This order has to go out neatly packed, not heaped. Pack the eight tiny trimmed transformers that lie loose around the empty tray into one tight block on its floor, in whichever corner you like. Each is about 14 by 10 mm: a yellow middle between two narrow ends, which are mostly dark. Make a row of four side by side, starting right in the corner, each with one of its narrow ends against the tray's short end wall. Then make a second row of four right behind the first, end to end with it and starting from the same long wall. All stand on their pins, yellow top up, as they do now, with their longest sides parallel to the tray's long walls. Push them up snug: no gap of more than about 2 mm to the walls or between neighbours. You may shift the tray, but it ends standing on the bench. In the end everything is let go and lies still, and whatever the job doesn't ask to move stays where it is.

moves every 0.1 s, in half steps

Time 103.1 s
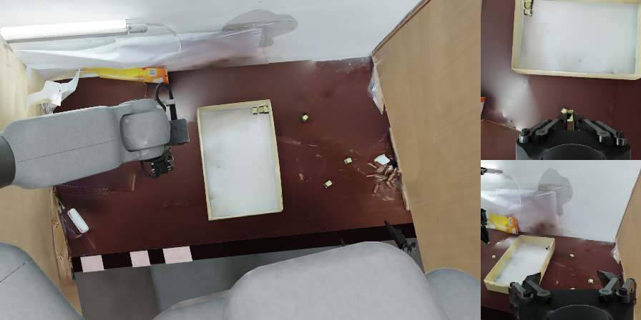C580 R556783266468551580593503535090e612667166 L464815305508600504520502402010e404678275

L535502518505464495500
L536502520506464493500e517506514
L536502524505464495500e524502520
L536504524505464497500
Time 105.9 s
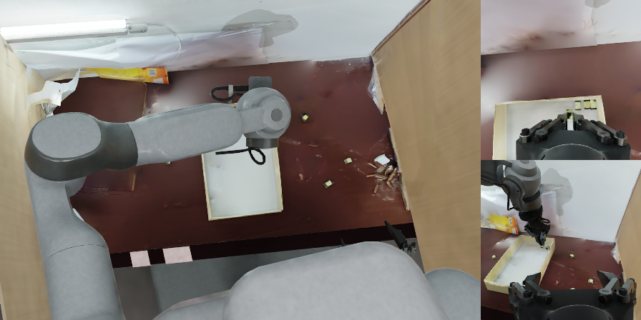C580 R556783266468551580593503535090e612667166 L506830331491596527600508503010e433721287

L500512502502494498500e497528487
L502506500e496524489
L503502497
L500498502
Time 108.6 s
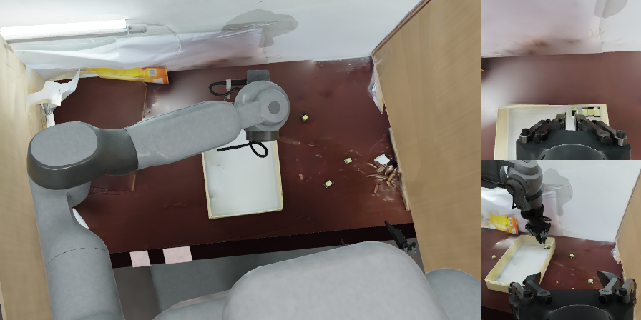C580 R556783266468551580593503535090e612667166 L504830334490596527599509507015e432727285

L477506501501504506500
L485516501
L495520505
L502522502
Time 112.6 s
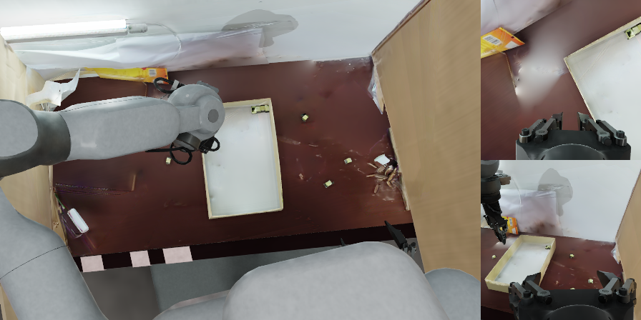C580 R556783266468551580593503535090e612667166 L471819312488599505593514466024e416689285

L455506472499482494500
L458510475499482494500e464484476
L460510477499484494500e472480479
L465506480499488496500
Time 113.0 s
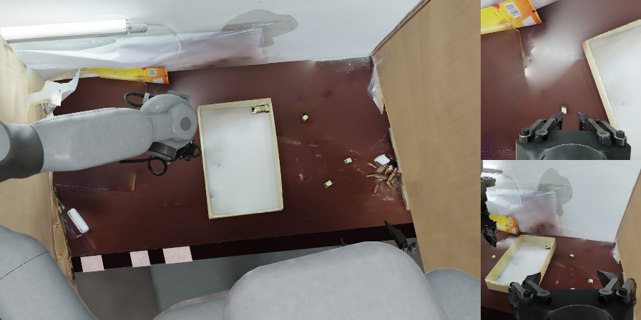C580 R556783266468551580593503535090e612667166 L463821307492600504597509477024e409687280

L476504487498492498500
L491510494
L496516499
L494518499e512498509
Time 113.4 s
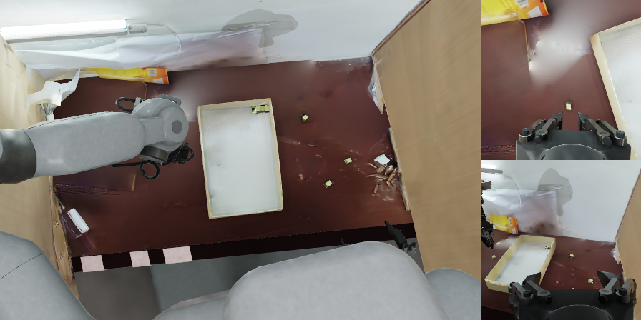C580 R556783266468551580593503535090e612667166 L461823306493600503598508480024e407688279

L496516499e516494512
L496514501
L494514501498500500500
L496516499
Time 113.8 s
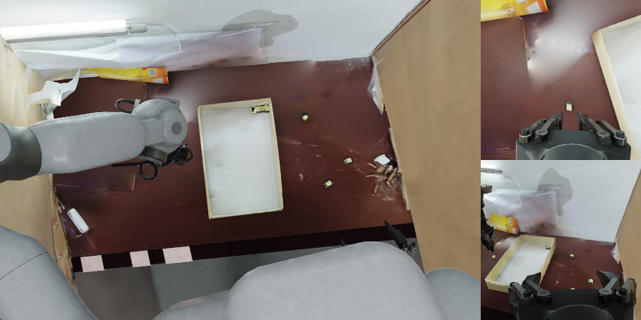C580 R556783266468551580593503535090e612667166 L461826306493600502598508480024e409688280

L496510501
L500504498e511492506
Le511488506
hold
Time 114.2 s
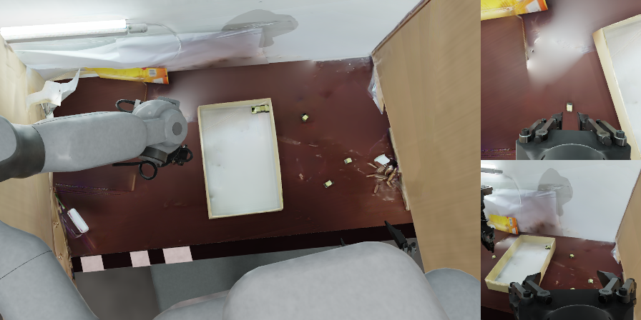C580 R556783266468551580593503535090e612667166 L460827306493600502598508479024e410687281

hold
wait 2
L500514502
L499526504
L499530504
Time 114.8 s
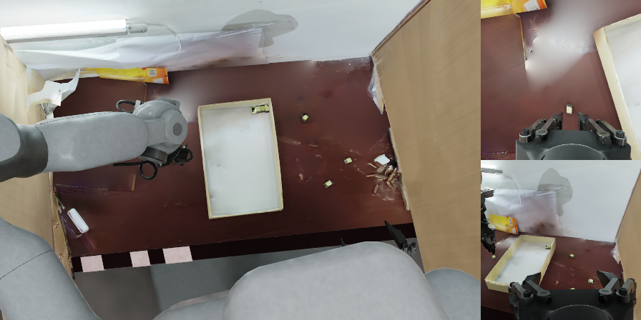C580 R556783266468551580593503535090e612667166 L461830306493600502598507479024e411689282

L499524504
L497518503
L498516502
L498516502
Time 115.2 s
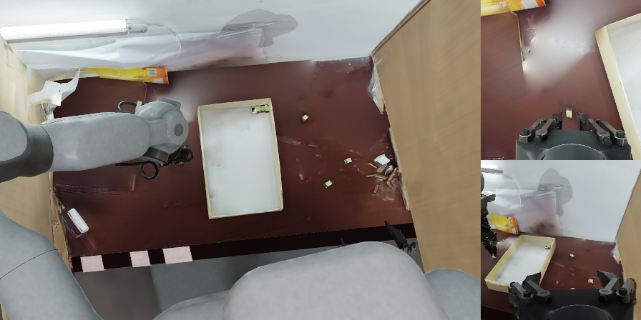C580 R556783266468551580593503535090e612667166 L461833306493600502598507480024e412692283

L498518500
L498518502e513504507
L498510500e513498507
L498504502500500500483
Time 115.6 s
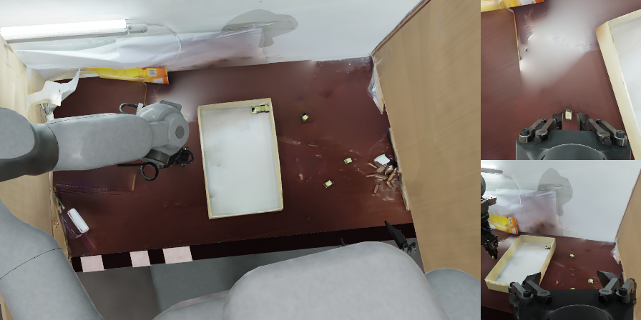C580 R556783266468551580593503535090e612667166 L461836306493600502598507479021e414693284

L498500502500498500483
L498500502500500500489
hold
hold
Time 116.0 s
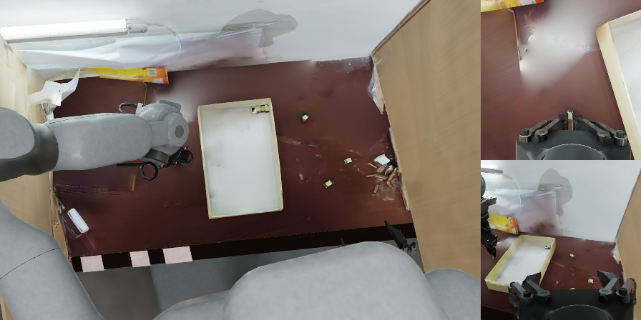C580 R556783266468551580593503535090e612667166 L460836306493600502598507480008e414692283

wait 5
L502468500502498500500
L504434499
L538420512506494501500
L565424520508490500500
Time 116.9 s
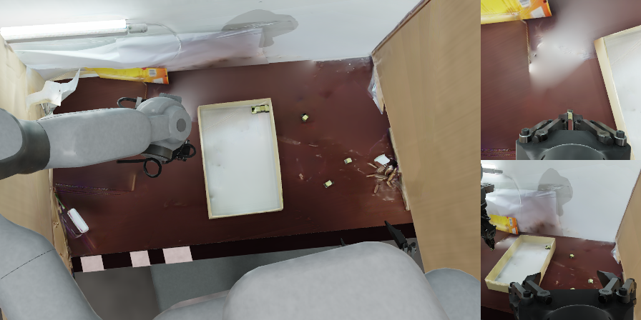C580 R556783266468551580593503535090e612667166 L464824308492600504598509484008e413686283

L581452524509494498500e516506510
L573478524508494500500e514534511
L574492518504494499500
L550494513
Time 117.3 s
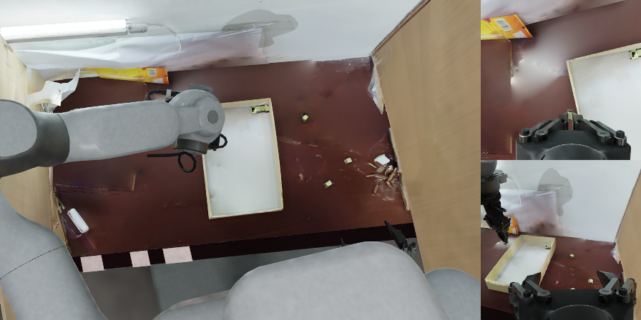C580 R556783266468551580593503535090e612667166 L478818313492599509599509489008e418689286

L547496519504496501500e507550506
L557502521506492501500e509570506
L577504521505492497500
L552500515
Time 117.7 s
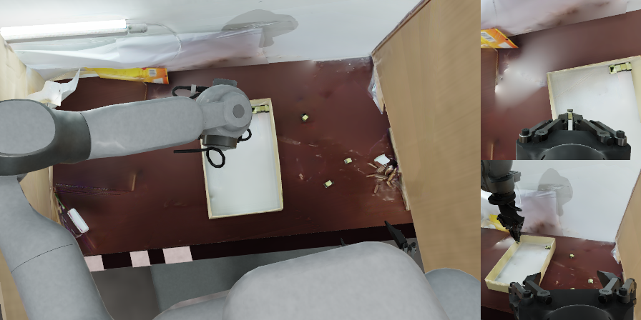C580 R556783266468551580593503535090e612667166 L489818317491599512599510493008e422698288

L548504517504496499500e516556501
L556512523506492499500e520576500
L574516518503492497500
L550508515
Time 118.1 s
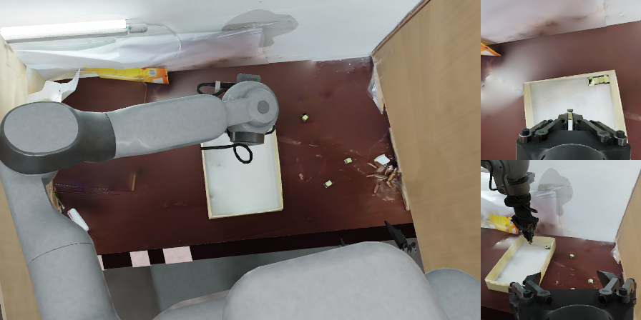C580 R556783266468551580593503535090e612667166 L500820322491598515599510497008e428708289

L543514518504494499500e525554497
L545522518506492499500e530568494
L553526510503492497500
L540518513502494498500
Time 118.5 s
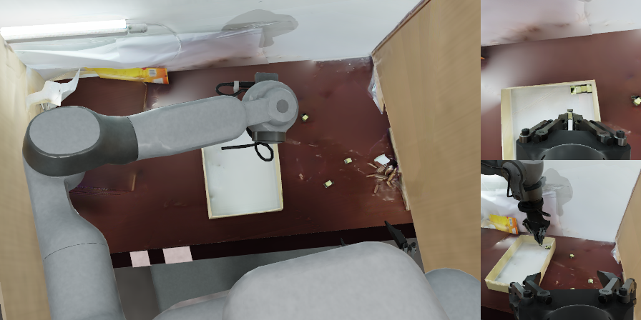C580 R556783266468551580593503535090e612667166 L508824326490598518600509502008e434717289

L524510511
L511516506502498500500e508534492
L503522505502496500500e501538488
L501524494
